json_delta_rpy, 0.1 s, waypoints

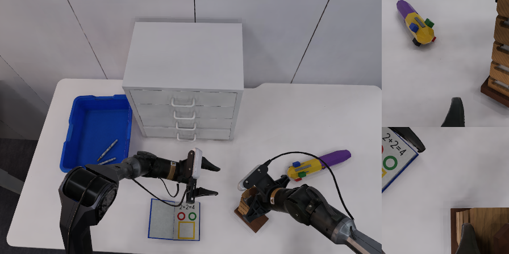R 208 -139 186, 29 32 -90, 69 -72 -4, 44. L 261 -29 152, -9 -91 -40, -100 10 0, 70. Camera 1 7 1014, 46 4 -89, 2 -100 -4

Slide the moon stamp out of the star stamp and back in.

{"right": {"position": {"x": 17.1, "y": 5.4, "z": 16.3}, "rotation": {"roll": 1.8, "pitch": -1.1, "yaw": -11.8}, "grip": 0.00}, "left": {"position": {"x": 0.3, "y": -0.1, "z": 0.1}, "rotation": {"roll": 0.3, "pitch": -0.3, "yaw": -0.5}, "grip": 0.71}}
